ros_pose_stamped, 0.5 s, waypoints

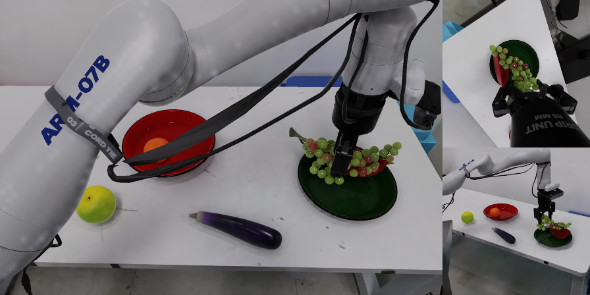R 592 -225 125, 5 -6 -100, -100 -4 -5, 71. Camera 134 -190 611, 58 31 -75, 46 -89 -2
pose: {position: {x: 0.5922, y: -0.2245, z: 0.1249}, orientation: {x: 0.719, y: -0.694, z: 0.038, w: 0.003}}
gripper: {position: 0.0707}

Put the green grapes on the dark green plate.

pose: {position: {x: 0.5897, y: -0.2416, z: 0.0881}, orientation: {x: 0.665, y: -0.747, z: 0.003, w: 0.008}}
gripper: {position: 0.0603}
